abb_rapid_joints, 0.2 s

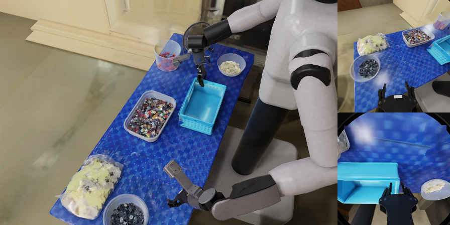R joints 27 29 -52 -60 113 64 -60, 316 -231 85, -26 1 -97, -3 -100 -1, 33. L joints 32 18 -33 -93 13 18 -58, 254 417 164, 51 -25 -83, -40 -91 2, 70. Camera 165 760 1172, 19 -55 -81, -94 -33 0
T_ROB_R: MoveAbsJ [27.2,29.2,-51.8,-60.5,112.8,64.2,-59.6], vmax, fine, tool0;
T_ROB_R: g_MoveTo 33.0;
T_ROB_L: MoveAbsJ [32.1,17.6,-32.5,-92.9,12.9,17.9,-57.8], vmax, fine, tool0;
T_ROB_L: g_MoveTo 70.4;

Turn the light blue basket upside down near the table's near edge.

T_ROB_R: MoveAbsJ [27.5,29.1,-53.2,-59.0,110.0,63.5,-56.2], vmax, fine, tool0;
T_ROB_R: g_MoveTo 0.0;
